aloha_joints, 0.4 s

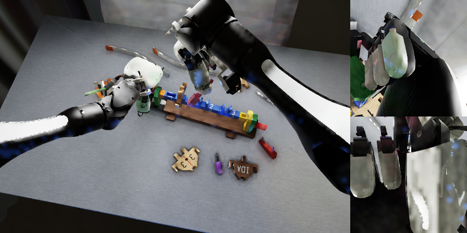R joints 5 -110 102 -16 -67 -50, 474 -4 189, -53 4 -85, -84 -18 52, 5, tips 39 88 65, 42 60 72, 24 77 -1, 40 74 -13, 55 71 -26. L joints 34 -71 75 -81 -27 135, 520 150 17, -4 -27 -96, 99 -16 0, 46, tips 18 -108 85, 21 -38 91, 15 -74 14, 32 -73 3, 49 -72 -7. Camera 152 16 750, 40 6 -92, 14 -99 0
[0.596, -1.236, 1.309, -1.419, -0.478, 2.363, 0.49, 0.018, -0.108, 0.085, 0.021, -0.038, 0.091, 0.015, -0.074, 0.014, 0.032, -0.073, 0.003, 0.049, -0.072, -0.007, 0.084, -1.920, 1.772, -0.273, -1.173, -0.872, 0.05, 0.039, 0.088, 0.065, 0.042, 0.060, 0.072, 0.024, 0.077, -0.001, 0.040, 0.074, -0.013, 0.055, 0.071, -0.026]

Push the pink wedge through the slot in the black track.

[0.615, -1.200, 1.220, -1.450, -0.574, 2.358, 0.00, 0.018, -0.108, 0.085, 0.021, -0.038, 0.091, 0.015, -0.074, 0.013, 0.032, -0.073, 0.003, 0.049, -0.072, -0.007, 0.084, -1.920, 1.772, -0.273, -1.173, -0.872, 0.00, 0.039, 0.088, 0.065, 0.042, 0.060, 0.072, 0.024, 0.077, -0.001, 0.040, 0.074, -0.013, 0.055, 0.071, -0.026]
